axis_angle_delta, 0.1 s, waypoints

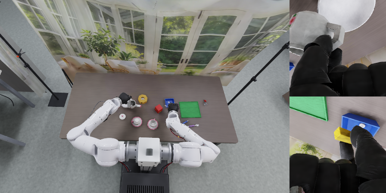R 462 -225 109, 35 20 -92, -88 39 -25, 9, tips 17 -131 191, 17 -154 185, -3 -123 118, 10 -123 107, 24 -121 99. L 502 178 146, 2 -35 -94, 98 -16 8, 8, tips -13 131 192, -16 149 190, -28 122 116, -12 121 111, 6 120 103. Camera -155 36 1408, 49 -1 -87, 2 -100 2

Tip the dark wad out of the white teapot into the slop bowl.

right position: 0.1 -6.0 -1.0; rotation: 0.52 -0.06 -0.85 11.3; gripper: 0.0; thumb: -0.1 -0.1 0.0; index: 0.0 -0.1 0.1
left position: 1.5 1.5 2.5; rotation: 0.90 -0.39 -0.20 11.2; gripper: 0.0; thumb: 0.0 0.0 0.0; index: 0.0 0.0 0.0
